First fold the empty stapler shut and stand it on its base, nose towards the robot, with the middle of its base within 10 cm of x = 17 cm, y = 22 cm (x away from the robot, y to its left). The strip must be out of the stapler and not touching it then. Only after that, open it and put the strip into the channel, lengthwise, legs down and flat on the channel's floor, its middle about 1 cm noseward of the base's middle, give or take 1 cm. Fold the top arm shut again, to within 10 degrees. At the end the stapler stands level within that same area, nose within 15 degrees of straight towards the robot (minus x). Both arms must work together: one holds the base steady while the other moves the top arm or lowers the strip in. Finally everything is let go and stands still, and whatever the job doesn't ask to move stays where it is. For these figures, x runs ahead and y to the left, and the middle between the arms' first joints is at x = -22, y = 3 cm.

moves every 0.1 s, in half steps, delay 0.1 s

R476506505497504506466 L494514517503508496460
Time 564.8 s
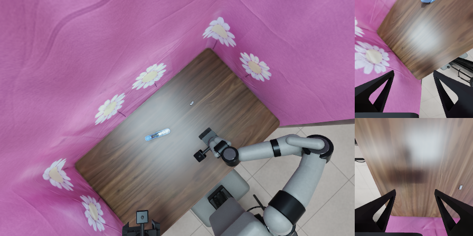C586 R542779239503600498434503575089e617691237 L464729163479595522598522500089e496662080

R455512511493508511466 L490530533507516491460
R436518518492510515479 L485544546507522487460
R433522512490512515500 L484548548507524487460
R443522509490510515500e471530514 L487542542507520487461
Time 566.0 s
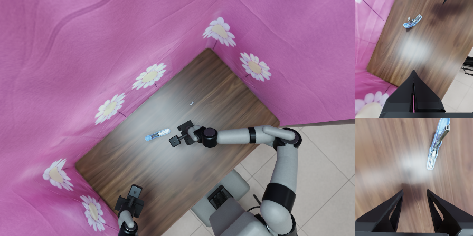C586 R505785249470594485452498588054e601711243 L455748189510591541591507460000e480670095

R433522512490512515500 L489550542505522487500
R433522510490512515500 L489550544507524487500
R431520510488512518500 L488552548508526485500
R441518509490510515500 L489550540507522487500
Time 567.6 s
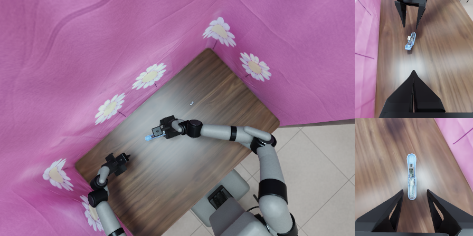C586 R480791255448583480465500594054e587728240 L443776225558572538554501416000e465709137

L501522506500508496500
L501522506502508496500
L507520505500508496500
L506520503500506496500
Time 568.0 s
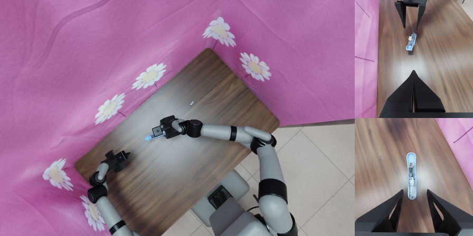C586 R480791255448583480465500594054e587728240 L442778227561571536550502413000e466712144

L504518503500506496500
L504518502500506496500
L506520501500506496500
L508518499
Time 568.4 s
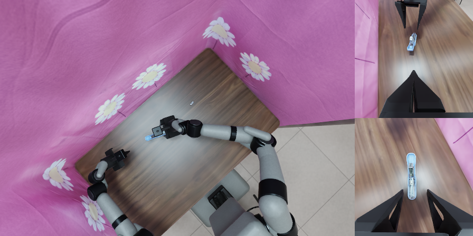C586 R480791255448583480465500594054e587728240 L441779229562570536548502412000e468714149

L510516497
L507514491
L505514489
L503512490
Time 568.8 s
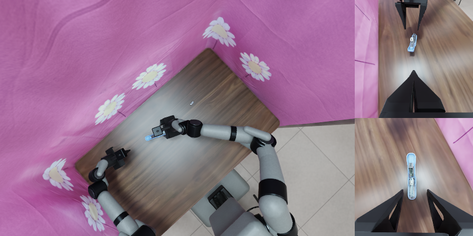C586 R480791255448583480465500594054e587728240 L441780230563569535547502412000e469716151

L503512490
L503508494
L502504498
hold
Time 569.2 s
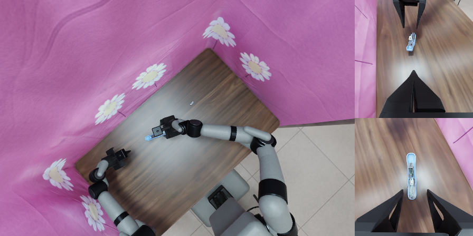C586 R480791255448583480465500594054e587728240 L442781229564569535547501412000e469716151

hold
hold
hold
R506514497498500502494
R512528497497500506494
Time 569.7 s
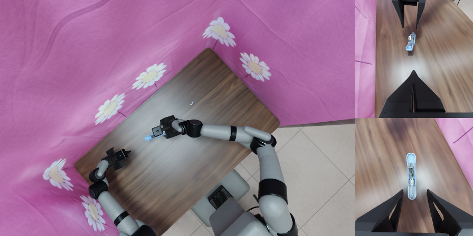C586 R480791254447582480465500594053e588729240 L442781229564569534546501411000e469716151

R520546496497502506500
R526550499498502504500
R522542501
R517532504500502502500
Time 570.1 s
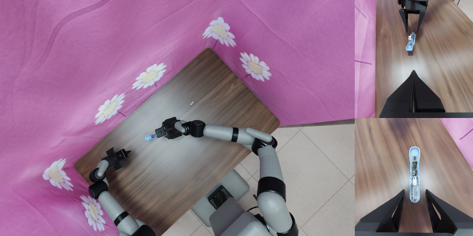C586 R482798253443579478465501594048e590733238 L442781229564569534546501411000e469716152

R511524505
R510524503
R508520503500500500500
R504512502
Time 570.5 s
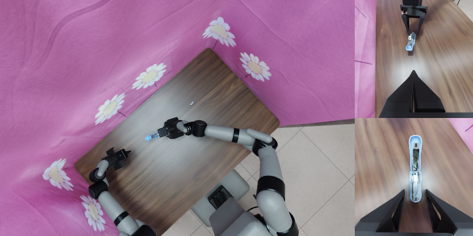C586 R483803253442579478466500594048e591735237 L442781229564569534546501411000e469716152

R504510502
R502510502
R502512502
R500508500
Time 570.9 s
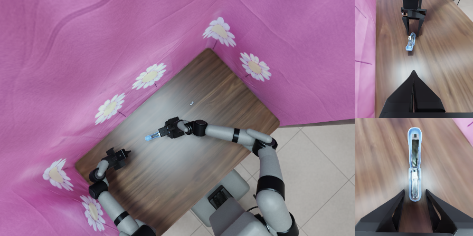C586 R484805254442579479466500594048e592736237 L442781229564569534546501411000e469716152

R500508498
R500510498
R502510498498500500469
R503510496498500500469
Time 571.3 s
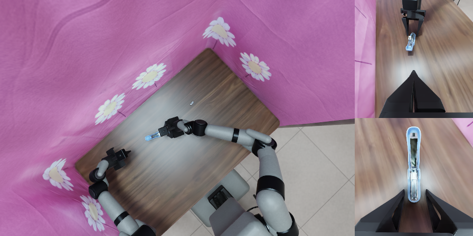C586 R484805254442578479465500594041e591736237 L442781229564569534546501411000e469716152

R505506493498500498483
R507506495500502498489
R506504497500502498489
R506506497498500498489
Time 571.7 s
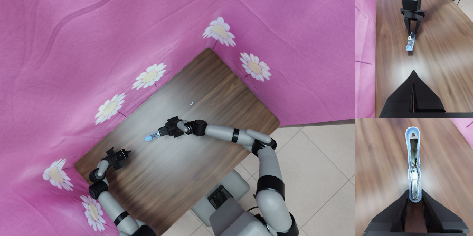C586 R483805254441578479466499594029e591736237 L442781229564569534546501411000e469716152

R505506495
R505504495
R505506495
R502502496
R502502498
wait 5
R500492498
R500484496500498500490
R495480489502488500490 L513512507
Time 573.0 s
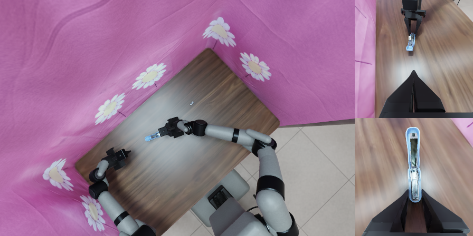C586 R484805253441578478466501594029e591736237 L442781229564569534546501411000e469716152

R488480481502482500490 L528526513
R484488484504482502490 L534532518
R483494496504488503490 L526524519
R483496496504492503490 L520516518
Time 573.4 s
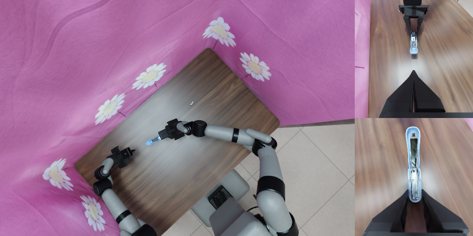C586 R484805250445579472457502590029e591735237 L446786230564570532545500411000e470718152

R487496495502494502490 L516510514
R490500497 L516508514
R492502499 L514508514e505498509
R494500501 L514508512e505496511
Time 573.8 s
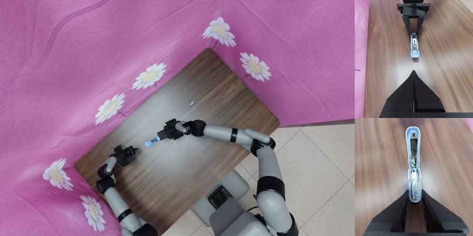C586 R483805249445578470454502589029e589735237 L449789231564570533545500411000e470719152

R496500500 L511506511
R496502500 L503498512
R496504500 L505498511
R496506500 L507502511
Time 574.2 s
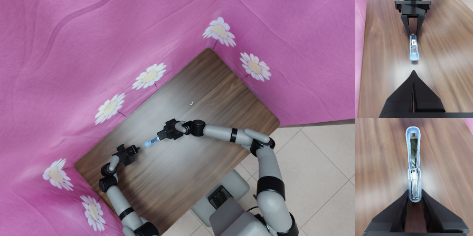C586 R482805249445578470454501589029e589735237 L451792232564569532545499411000e471719153

R498506500 L505500511
R500506500 L501498510
R500506502 L501498506
R500504500 L498496504
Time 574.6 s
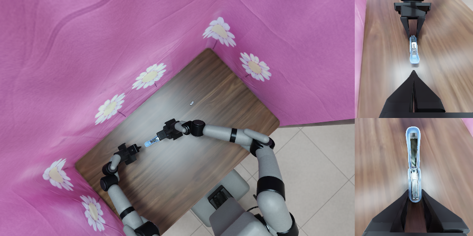C586 R482805249444578470454501589029e589735237 L453792233565569532545500411000e471719154

R500506500 L497496504
R500504500 L497496506
R502504500 L498498504
R502504500 L498498502
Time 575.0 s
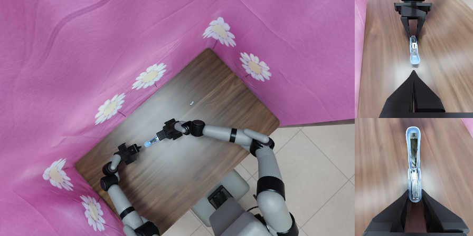C586 R481805249444578471453500589029e589736237 L453792234564569533545500411000e471719154

R502504500
R502504500
R502504500
R502504500
R504504500
R504504500
R502504500 L506516499500498500500
R502504500 L512532499500494500500
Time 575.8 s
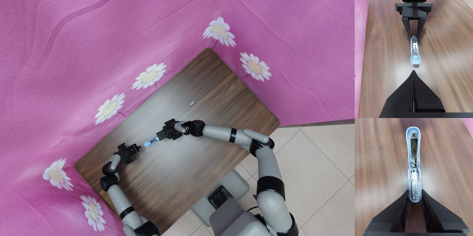C586 R481805249444578471453500589029e589736237 L452792234564569534546501411000e471720153

R504504500 L524532501498494500500
R504504500 L533526504
R504504500 L532498514
R502504500 L533478522
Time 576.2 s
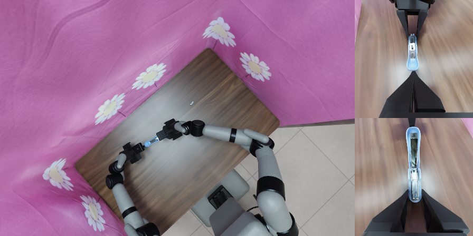C586 R481805249444578471453500589029e588736237 L458798235563570534548500412000e472721152

R502504500 L539470525
R504504500 L538464530
R502504500 L522474519
R504504500 L522484517
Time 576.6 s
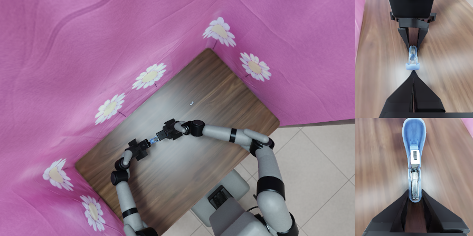C586 R481805249444578471453500589029e588736237 L466793239563569535548500412000e470718149

R504504500 L522492513
R504504500 L528490517
R502504500 L522488515
L518492514
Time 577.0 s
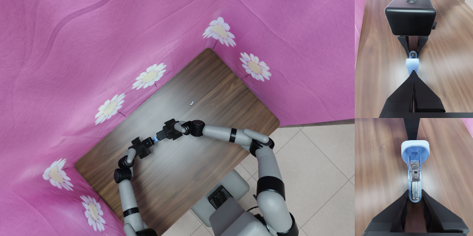C586 R481805249444578471453500589029e588736237 L470792241562570535549500413000e470717149

R504504500 L518494512
R502504500 L518496512
R504504500 L516496512
R504504500 L516496512
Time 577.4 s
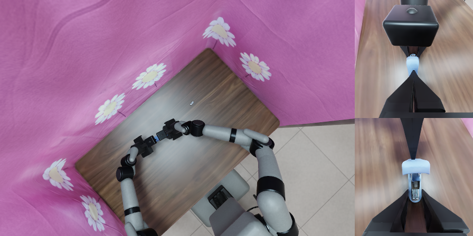C586 R481805249444578471453500589029e588736237 L472792243562570535549500413000e470717149

R502504500 L516496512
R502504500 L513496508
R504504500 L507496505
R504504500 L502496504
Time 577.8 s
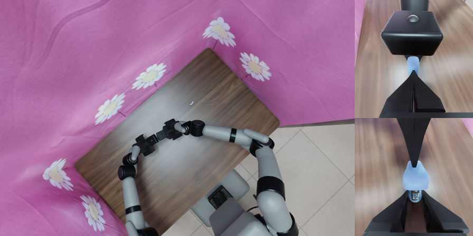C586 R481805249444578471453500589029e588736237 L474792244562570535549500413000e471717150

R504504500 L502496504
R502504500 L502496504
R502504500 L502496502
R504504500
R504504500 L500496502
R504504500
R502504500
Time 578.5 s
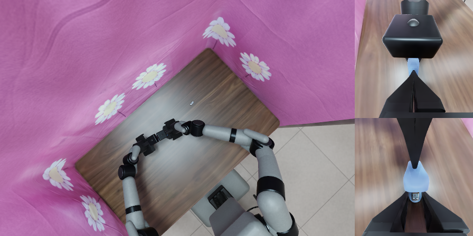C586 R481805249444578471453500589029e589736237 L475792245563570535549500413000e471717150

R502504498
R504504500
R504504500
R504498500500500500514
R502494500
R500490498
R498488502502502500496
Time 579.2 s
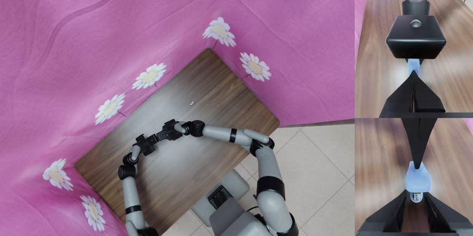C586 R481805248445578470453501588039e589735237 L475792245563570535549500413000e471717150

R498486502502502502506
R498484502500500502507
R518478516505498495506
R536472532511496489500
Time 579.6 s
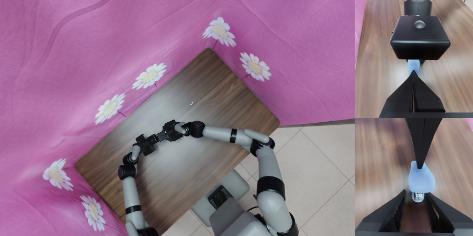C586 R482805248446579471454501589045e590734238 L475792245563570535549500413000e471717150

R557468541516492480500
R560460545520490480500
R534462532513492488500
R518462514515486494505
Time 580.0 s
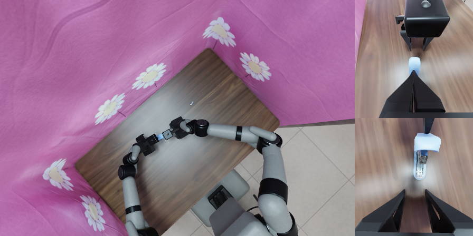C586 R495804253460588476450502587045e593727241 L475792245563570535549500413000e471717150

R524464499521480489505
R524462485523472489500 L511508505500498502500
R516460486525470493500 L519514510498498504500
R512462478525468493500 L528520515497500506500
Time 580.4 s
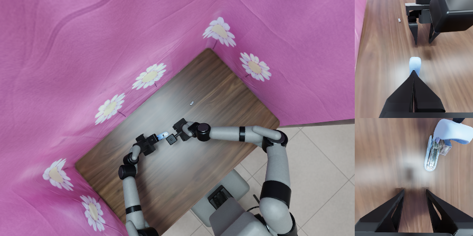C586 R502802251472594482438496578049e596720242 L475792245562570536550500413000e471717150

R513464472523468493500 L528524515495502509500
R511462476523468493500 L522522512497502506500
R512462478525468493500 L511520507499502506500
R511464476525468493500 L500522500
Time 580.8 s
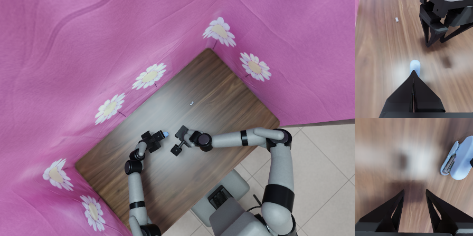C586 R508800244484598493422491561049e596713243 L481795249560573534549500413000e473718153

R511464473523468493500 L498522496
R511466475523468493500 L497518494
R511466475523468493500 L500512496
R509466473523468491500 L497502492495500507500
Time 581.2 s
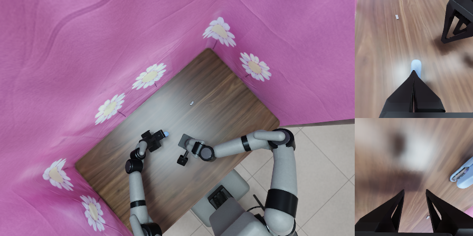C586 R514798238492599507409490541049e595706243 L480797249559574534549501413000e473718154

R507466471523468491500 L493494491492500513500
R502464468521466493500 L491490489487500522540
R502466466520468496500 L481486490487500526540
R495472478514480498500 L483486496492500519540
